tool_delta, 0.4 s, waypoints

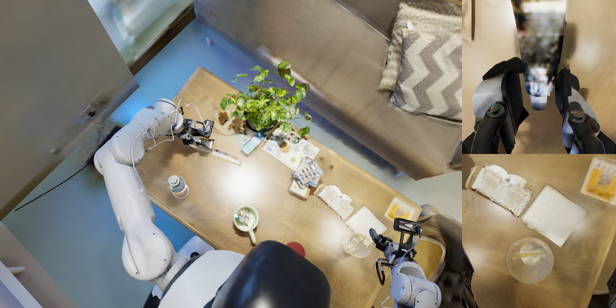R 523 1098 23, 16 75 65, 97 0 -24, 119. L -149 1301 417, 42 90 -10, -23 -1 -97, 25. Camera 1377, 0 97 26, 100 0 0

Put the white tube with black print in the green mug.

R500500500500500500501 L622618489507506487489
